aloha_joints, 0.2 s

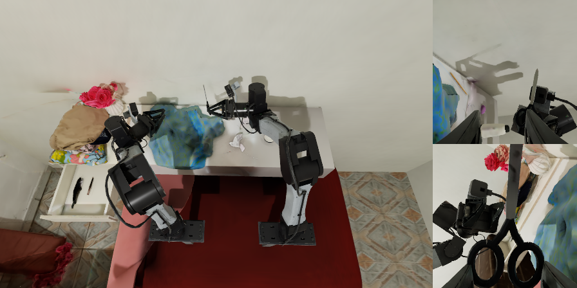R joints 17 115 76 19 -69 45, 417 85 324, 4 99 -12, 44 -12 -89, 51. L joints 33 96 48 31 72 -62, 402 281 314, 77 -64 -9, -7 -22 97, 35. Camera -106 47 1062, 46 2 -89, 3 -100 -1
[0.583, 1.678, 0.833, 0.548, 1.260, -1.075, 0.36, 0.302, 1.998, 1.335, 0.328, -1.212, 0.789, 0.52]

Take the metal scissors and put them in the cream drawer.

[0.505, 1.740, 0.854, 0.722, 1.253, -1.343, 0.37, 0.371, 2.135, 1.409, 0.546, -1.249, 1.178, 0.47]
